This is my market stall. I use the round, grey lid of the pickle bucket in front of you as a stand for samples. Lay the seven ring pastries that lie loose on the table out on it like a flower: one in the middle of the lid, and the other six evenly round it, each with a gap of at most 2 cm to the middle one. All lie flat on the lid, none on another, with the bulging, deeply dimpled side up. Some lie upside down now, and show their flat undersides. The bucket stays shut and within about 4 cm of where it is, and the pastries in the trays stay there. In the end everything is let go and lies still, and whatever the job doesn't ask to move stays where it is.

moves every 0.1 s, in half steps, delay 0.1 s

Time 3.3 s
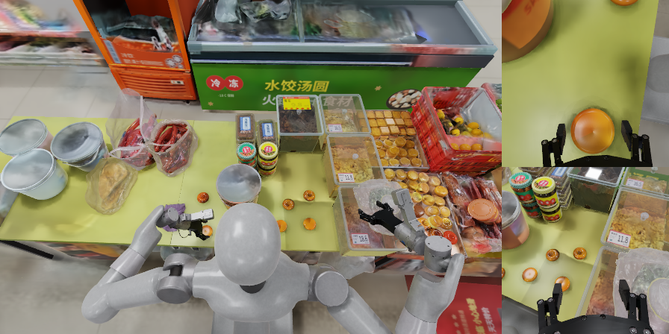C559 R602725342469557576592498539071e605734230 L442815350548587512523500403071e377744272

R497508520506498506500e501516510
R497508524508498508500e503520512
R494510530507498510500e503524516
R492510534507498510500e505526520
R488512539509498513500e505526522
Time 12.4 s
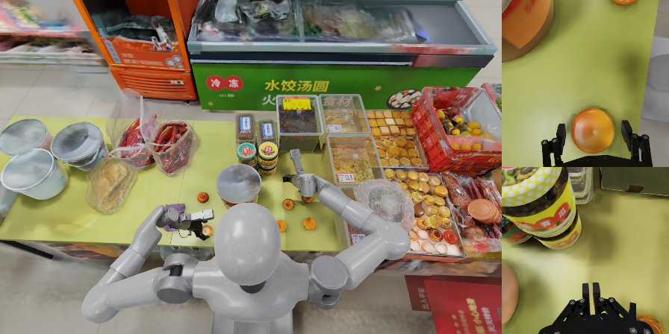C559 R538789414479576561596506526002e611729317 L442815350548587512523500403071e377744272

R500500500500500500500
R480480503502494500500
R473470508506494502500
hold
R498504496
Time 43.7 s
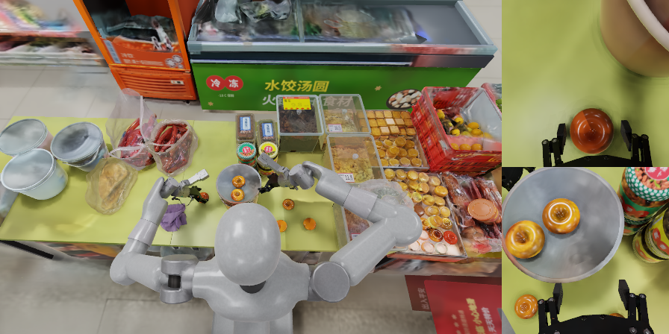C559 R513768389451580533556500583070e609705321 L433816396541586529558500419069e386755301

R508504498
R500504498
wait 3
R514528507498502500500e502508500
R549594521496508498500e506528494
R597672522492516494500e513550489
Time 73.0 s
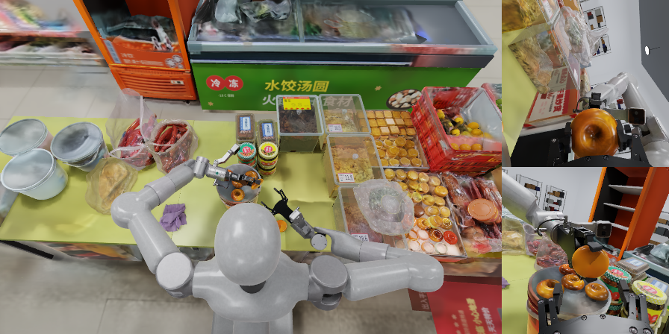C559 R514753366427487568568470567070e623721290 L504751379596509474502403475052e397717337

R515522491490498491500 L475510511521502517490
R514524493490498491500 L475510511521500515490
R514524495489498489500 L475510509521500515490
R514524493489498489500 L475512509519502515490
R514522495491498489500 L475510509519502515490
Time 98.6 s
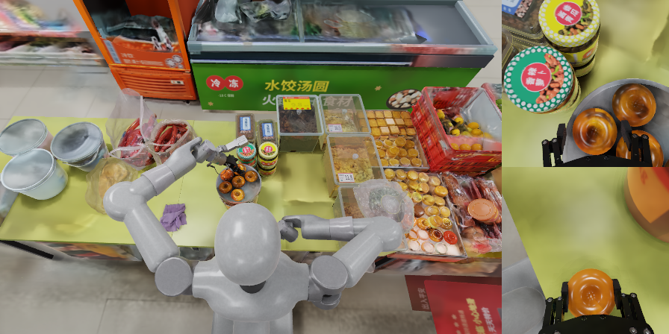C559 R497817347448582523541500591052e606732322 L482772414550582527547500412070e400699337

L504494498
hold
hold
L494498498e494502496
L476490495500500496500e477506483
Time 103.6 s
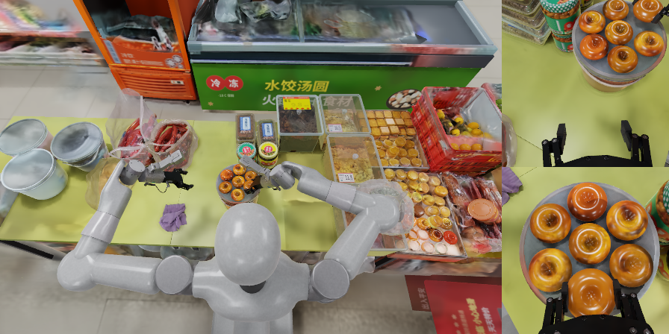C559 R494772388451582530552500585052e598711333 L427760389559574532547500412070e371713291

R502520500
R500518498
R500520500e498494502
R500520498e498492502
R502514502
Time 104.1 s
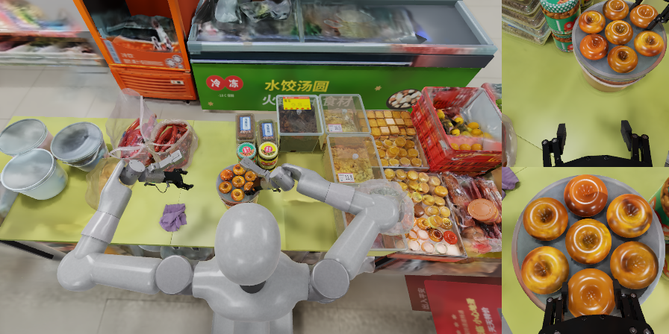C559 R494777388451582529552501585052e598712333 L427760389559574532547500412070e371713291

R500514502
R500510500500500500514
R500506496500500500509
R500502498500500500507
R500504498
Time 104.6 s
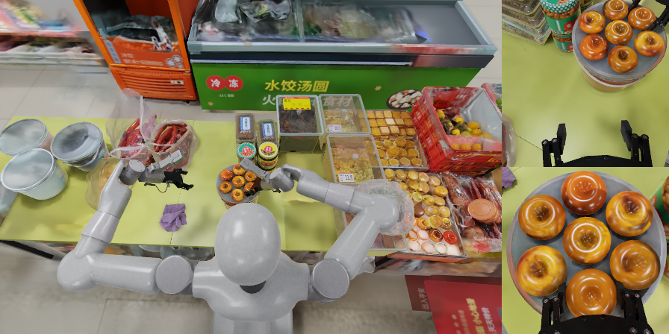C559 R494778389451582530552500585060e597712334 L427760389559574532547500412070e371713291

hold
hold
R500494498
R500484500
R500474500
R500468502
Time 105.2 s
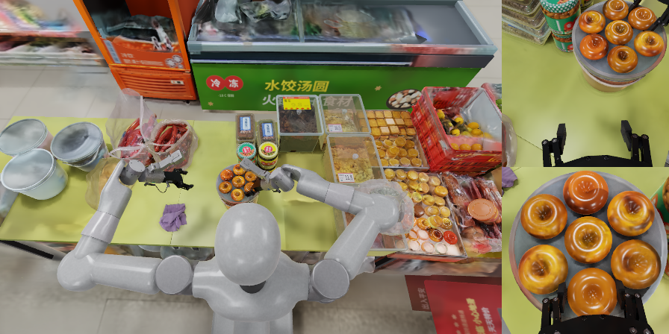C559 R494777388451582529552501585061e598711333 L427760389559574532547500412070e371713291

R500466502502500500510
R500466502502500500510
R500478502502500500507e500476498
R500490502e498480500
R500496500
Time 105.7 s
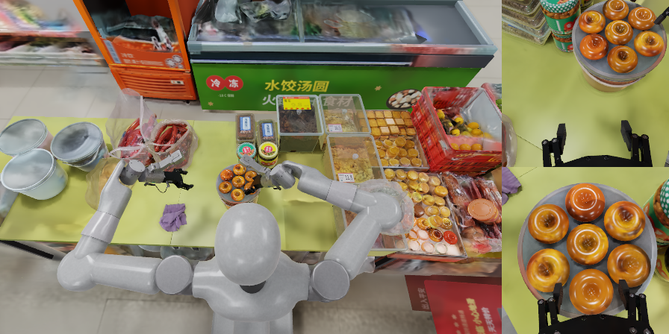C559 R494771388451582530553500585070e598708333 L427760389559574532547500412070e371713291

hold
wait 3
R512494501e510498493
R544480505502502506500e536494468
R582464509505504510500e566492436
R606454504507504510500e581492411
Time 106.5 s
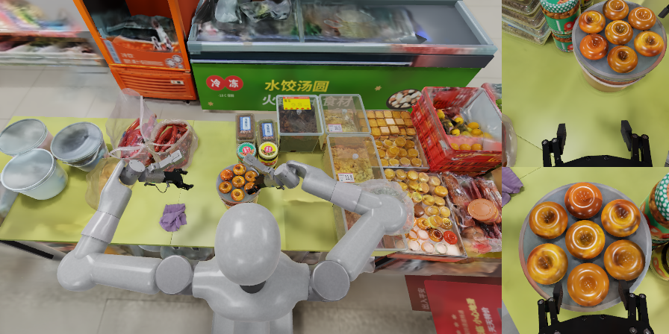C559 R499768388449580530552501586070e602706328 L427760389559574532547500412070e371713291

R609454494509502511500e578496400
R593460487507502510500e562502405
R563474488504504506500e538504434
R528488496e516502471
R508498500
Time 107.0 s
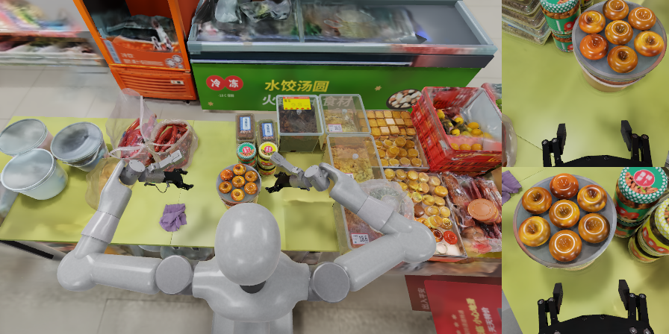C559 R519760386443575535552501585070e616706310 L427760389559574532547500412070e371713291

hold
hold
hold
hold
hold
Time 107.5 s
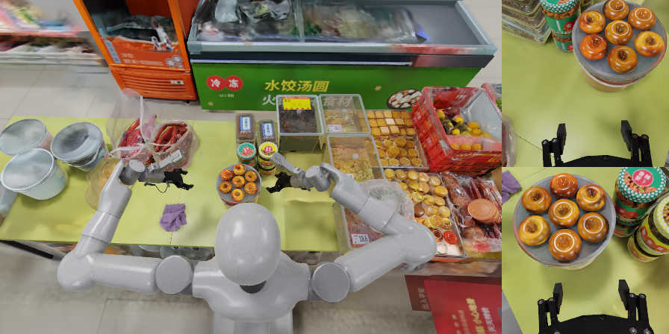C559 R519760385443574535552500585070e617706309 L427760389559574532547500412070e371713291

hold
hold
hold
hold
hold
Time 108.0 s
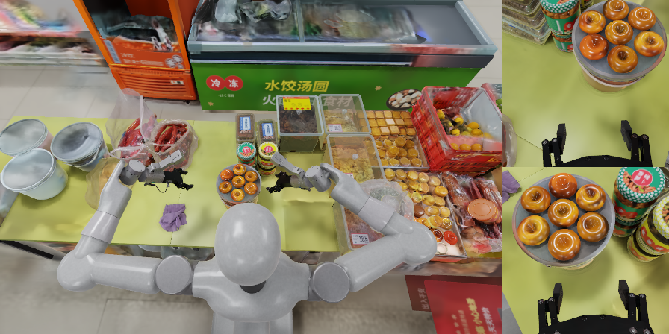C559 R519760386443574535553500585070e617706309 L427760389559574532547500412070e371713291

hold
hold
hold
hold
hold
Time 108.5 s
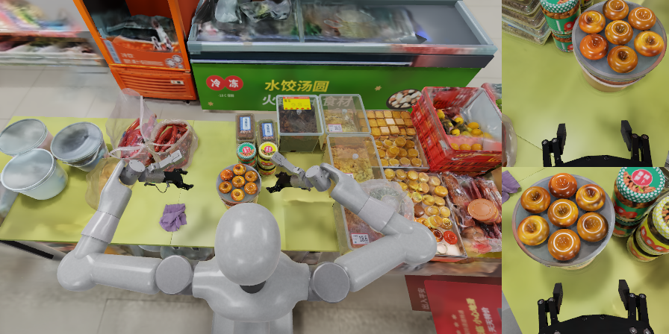C559 R519760386443574535553500585070e617706309 L427760389559574532547500412070e371713291

done
